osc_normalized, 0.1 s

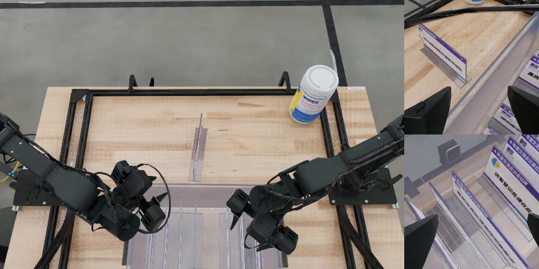R -187 -98 195, -43 47 -77, 62 77 12, 78. L -63 128 219, 47 -65 -60, -79 -61 3, 51. Camera -312 16 1037, 44 0 -90, -1 -100 0

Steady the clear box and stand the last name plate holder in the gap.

[-0.004, -0.028, 0.011, 0.023, 0.018, -0.051, -0.99, 0.058, -0.038, -0.004, 0.006, 0.007, 0.065, -0.26]
